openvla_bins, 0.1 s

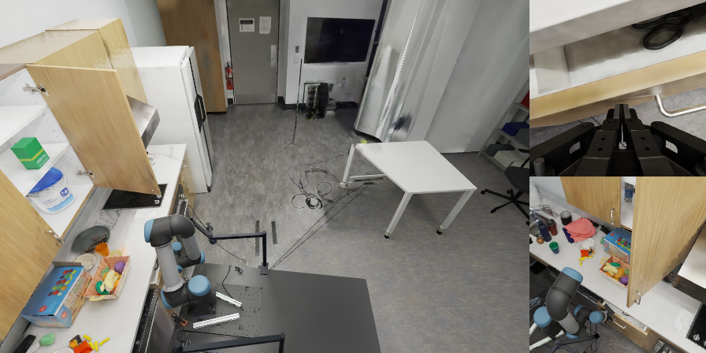R -708 665 1825, -44 71 55, 14 -55 82, 2. Camera 1821, 0 -76 -65

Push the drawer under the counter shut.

120 129 128 129 122 132 0
